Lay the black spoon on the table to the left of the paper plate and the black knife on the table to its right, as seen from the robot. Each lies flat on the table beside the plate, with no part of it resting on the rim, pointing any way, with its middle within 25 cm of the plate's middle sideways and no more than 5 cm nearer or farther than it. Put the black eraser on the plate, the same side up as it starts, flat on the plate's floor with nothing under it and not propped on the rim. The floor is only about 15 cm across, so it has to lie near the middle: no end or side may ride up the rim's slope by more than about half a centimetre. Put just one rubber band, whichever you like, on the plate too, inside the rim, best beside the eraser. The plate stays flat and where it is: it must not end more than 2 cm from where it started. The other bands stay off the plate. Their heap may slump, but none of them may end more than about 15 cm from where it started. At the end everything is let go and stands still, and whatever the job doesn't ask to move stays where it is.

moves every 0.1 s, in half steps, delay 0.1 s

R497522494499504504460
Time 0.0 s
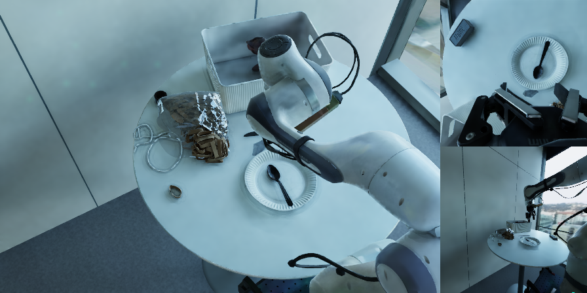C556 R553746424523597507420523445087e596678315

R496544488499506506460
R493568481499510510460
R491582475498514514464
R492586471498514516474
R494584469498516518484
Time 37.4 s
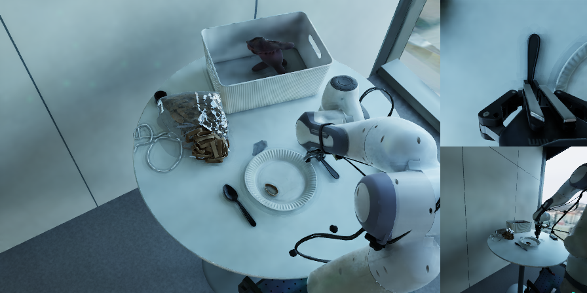C556 R583801441500600500417501444013e592677338

R496496502
hold
hold
hold
hold
R502500498498498500521
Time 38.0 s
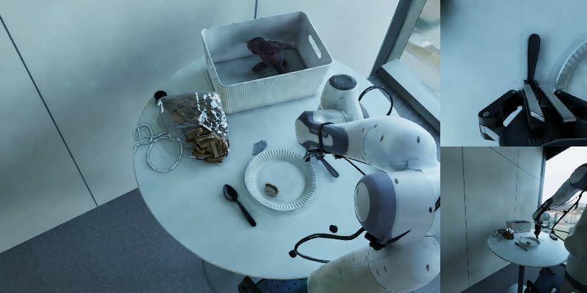C556 R583801442501600501417501444013e592677338

R500500498498498500521
R500500498498498500521
R500500498498498500512
hold
hold
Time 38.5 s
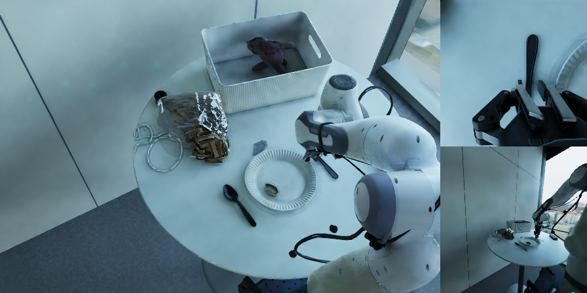C556 R583801442501600501417501444034e592677338

hold
hold
hold
hold
hold
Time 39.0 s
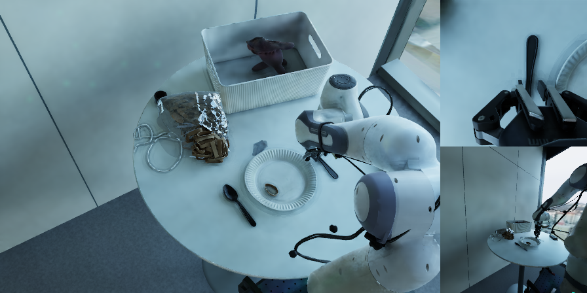C556 R583801442501600500418501443033e592677338

hold
R500476500
R500452500
R510428501500512502538
R518412498502522502538
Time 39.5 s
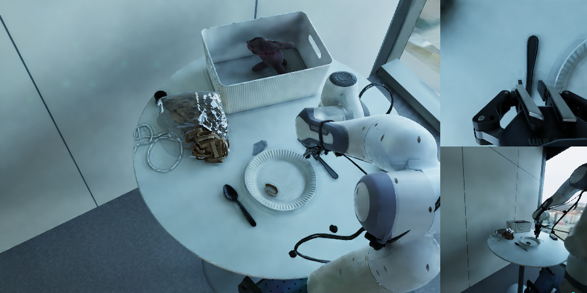C556 R583798442501600499418500443035e592677337

R542418495504532501536
R561432492504538501526
R582456491502542500516
R591474490502542500507
R594488492502542498500
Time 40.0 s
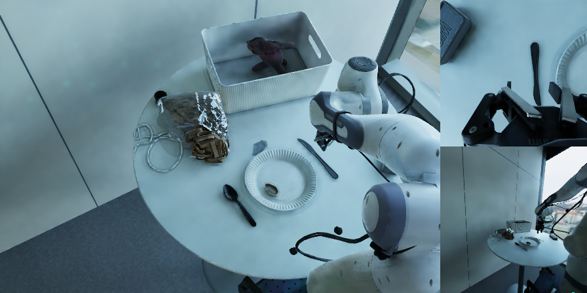C556 R592786443499600499409499458072e594677332

R592494494502542498500
R590496494501542496500
R591496498501542496500
R591496500499542496500
R593498502499542496500
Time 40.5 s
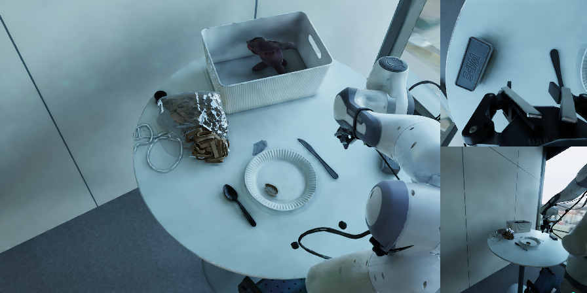C556 R610785442499600500402499481072e596677331

R595500502499542496500
R595502504499542496500
R593504504500540498500
R585506505500538498500
R563506506500532498500
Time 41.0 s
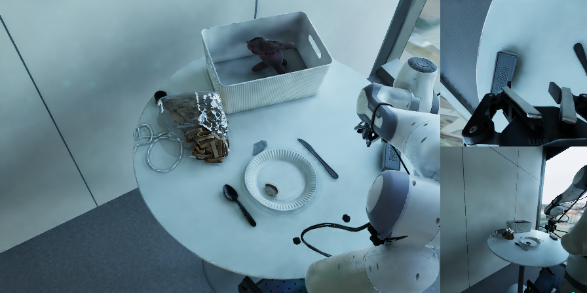C556 R628785441500600500400500504072e596677333

R547514508500528498500
R536520510500526500500
R532522510500524500500
R530522510502522502500
R522518511504518501500
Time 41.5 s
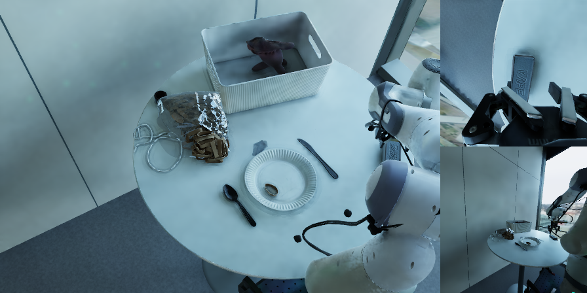C556 R637787441501600498401501517072e597677337

R512518513504516501500
R506518513504512499500
R502520514506512499500
R502522514506510499500
R500526512506510501500
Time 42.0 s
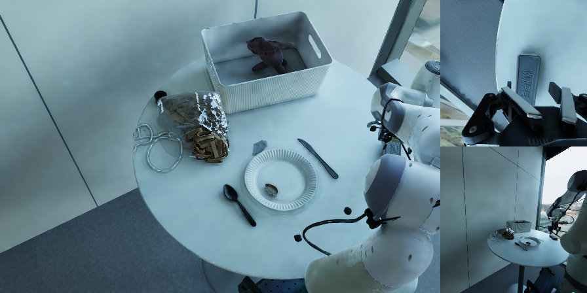C556 R639790441501600498402501521072e597677340

R499522510506510501500
R499518508506510501500
R497512506506508501500
R497508504506508501500
R495506505506508501500
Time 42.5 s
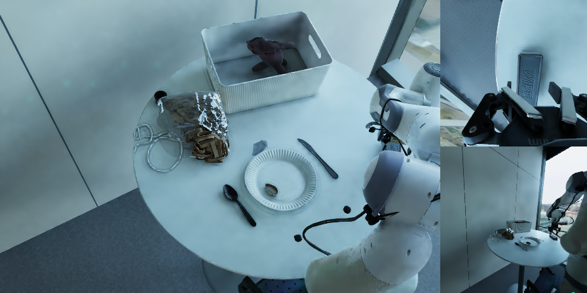C556 R640792441501600497402502522072e597678342

R495506505506508501500
R494506503504506501500
R494504501
R496502501
R496500501
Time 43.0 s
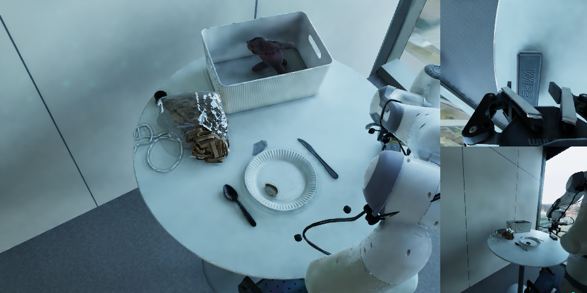C556 R640793442501600500403501525072e597678342

R496498501
hold
hold
hold
hold
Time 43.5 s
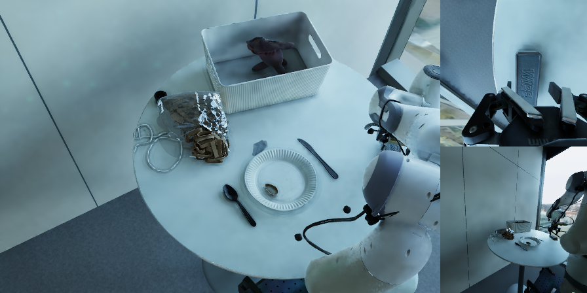C556 R639793442501600500403501525072e596678342

hold
R502508500
R502514500
R504520499
R506524501
R506522501
R506524503
R506526503500496500500
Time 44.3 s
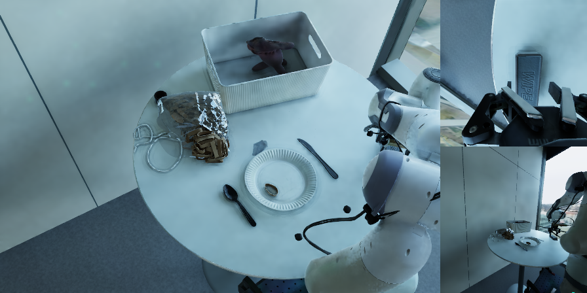C556 R639795442500600500403500526072e596678343

R506528503
R508522503
R508516503
R508512503
R508508503498494500500
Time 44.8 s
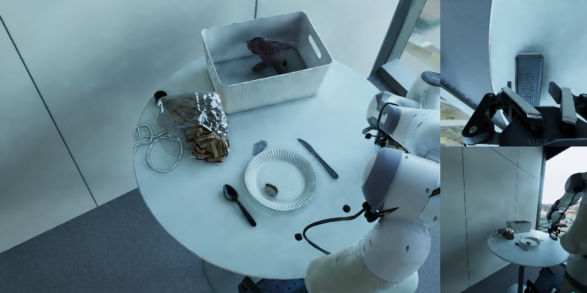C556 R639798442500600501404500526072e596678344

R508508503498494500500
R508508503
R508504503500498498460
R507502505500498498460
R504498503500500500460
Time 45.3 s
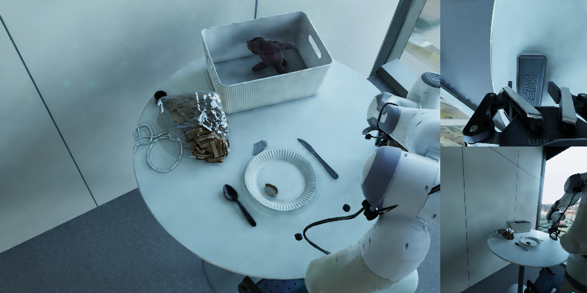C556 R640799442500600500403500524064e596678345

R502496504500500500460
R500496502500500500460
R498498500498500500460
R496498501498500500460
R496500499498500500460
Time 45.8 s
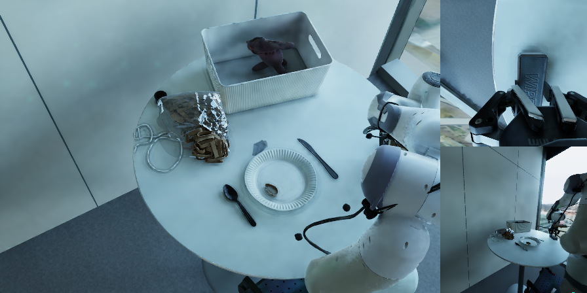C556 R641799442500600501403500524046e596678346

R496500499
R498500496
hold
hold
hold
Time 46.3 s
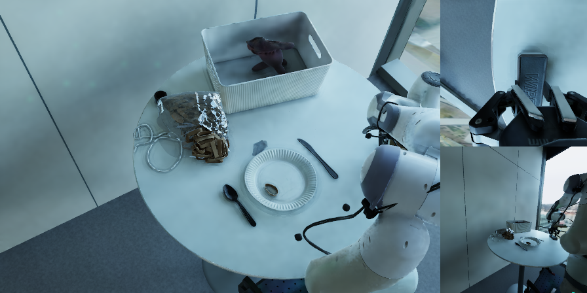C556 R640799442500600500403500524046e596678346

hold
hold
hold
R500476500
R500454500
R488430498502490500490
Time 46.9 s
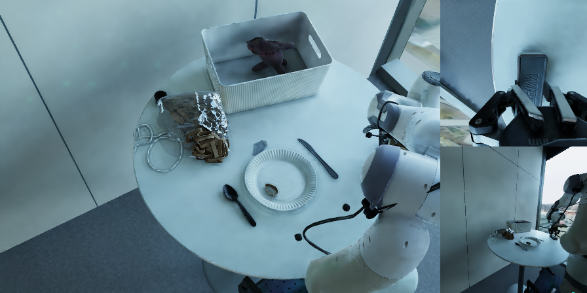C556 R640798442500600499403500524046e596678345

R475414493502482500490
R451424482502476498490
R432438475502472498490
R417462468502468498490
R409482463502468498490
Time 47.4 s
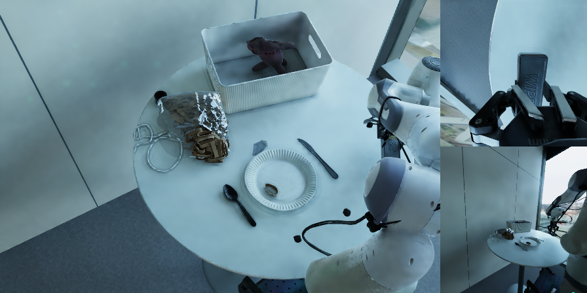C556 R634786443499600499401499515046e596677338

R406496460502466498490
R406500458504466498490
R408500459503466496490
R408498459503468496490
R408496461503468496490
